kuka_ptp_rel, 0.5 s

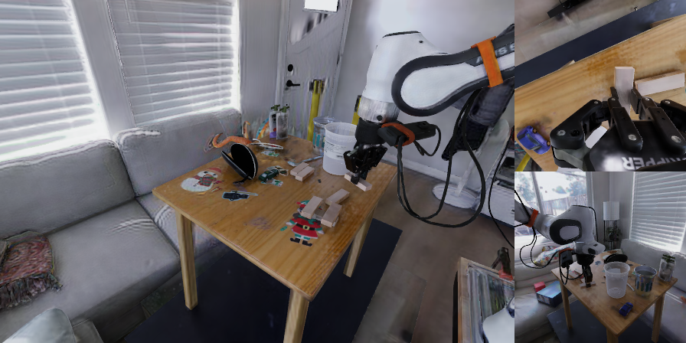R joints -7 -19 0 -141 0 123 21, 433 -54 50, 2 0 -100, 46 89 1, 24. Camera 336 588 404, 48 -72 -50, -82 -57 2

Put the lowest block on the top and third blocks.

PTP_REL {A1 0.54, A2 -0.21, A3 0.89, A4 0.19, A5 0.31, A6 -0.05, A7 1.30}
GRIP(0.4)
